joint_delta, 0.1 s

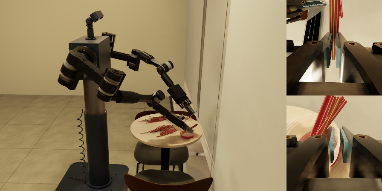R joints -27 62 -75 26 33 57, 646 -120 60, 71 29 -64, 38 -93 0, 8. L joints 12 92 -50 120 -36 -29, 651 -84 170, 62 -45 -65, 59 81 -1, 5. Camera 521 -1775 891, -10 93 -34, 99 11 0

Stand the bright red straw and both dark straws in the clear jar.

R500500500500500500495 L545515513616553417495
